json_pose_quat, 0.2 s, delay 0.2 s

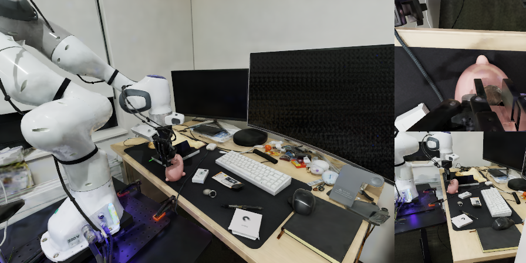R 286 -15 88, 0 0 -100, 18 98 0, 22. Camera -214 -557 488, 75 56 -35, 59 -81 -4
{"arm": {"position": [0.286, -0.015, 0.088], "rotation": [0.002, 0.091, 0.996, 0.001], "gripper": 0.022}}

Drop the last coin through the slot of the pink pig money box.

{"arm": {"position": [0.289, -0.015, 0.089], "rotation": [0.001, 0.091, 0.996, 0.001], "gripper": 0.013}}
